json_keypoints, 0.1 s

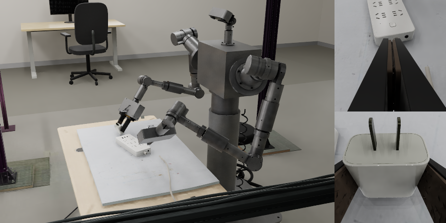R 423 -305 44, 59 19 -78, 30 -95 0, 47. L 376 71 115, 5 -79 -62, -100 -6 0, 0. Camera 850 1614 851, -32 -88 -34, -94 34 0
{"right": {"points": [351.7, -326.9, 137.8, 412.7, -272.7, 43.7, 432.9, -336.4, 43.8]}, "left": {"points": [370.6, 165.2, 189.5, 366.4, 70.4, 115.4, 386.4, 71.5, 115.4]}}

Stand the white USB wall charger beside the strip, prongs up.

{"right": {"points": [335.9, -331.8, 121.1, 416.7, -293.8, 40.1, 423.6, -315.6, 40.0]}, "left": {"points": [369.9, 162.6, 188.6, 364.7, 67.8, 114.6, 384.7, 68.9, 114.5]}}
